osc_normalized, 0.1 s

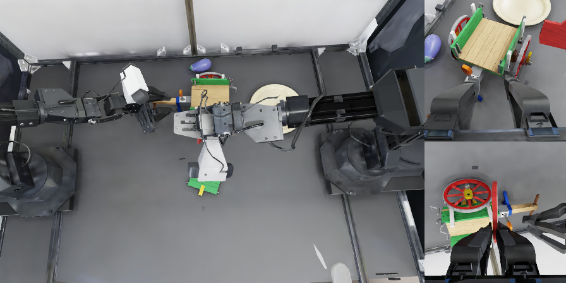R 84 -11 196, 33 22 -92, 0 97 23, 4. L 167 69 151, 31 -78 -55, -93 -36 -2, 30. Camera -162 -30 810, 31 -1 -95, -6 -100 -1

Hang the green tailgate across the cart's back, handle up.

[0.000, 0.000, 0.000, 0.000, 0.000, 0.000, 1.00, 0.009, 0.006, -0.019, 0.000, 0.080, 0.067, 0.04]
